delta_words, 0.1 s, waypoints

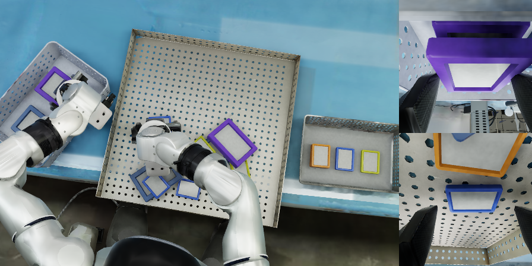R -93 938 200, -3 91 41, -100 0 -6, 74. L -297 902 265, -47 82 33, -59 -1 -81, 65. Camera 966, 0 98 19, 100 0 0

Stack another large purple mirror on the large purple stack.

R right 1 down 13 away 4 tipaway 1 open 1 L left 1 down 11 away 1 tipaway 0 close 15
